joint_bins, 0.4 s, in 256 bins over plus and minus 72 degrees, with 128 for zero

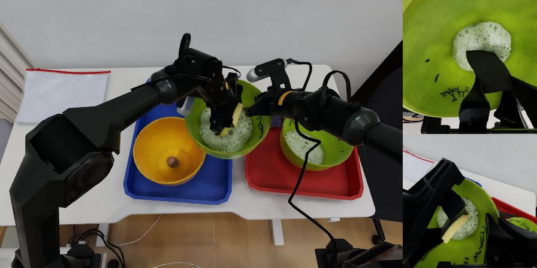R joints 24 91 -54 -6 16 7, 388 -140 287, 60 23 -77, 38 -93 1, 6. L joints -43 121 -103 -9 54 -106, 355 -68 275, 12 -38 -92, 91 -33 26, 55. Camera 7 17 849, 45 -1 -89, -1 -100 0

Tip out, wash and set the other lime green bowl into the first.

128 128 128 127 128 129 0 132 117 130 116 125 133 46
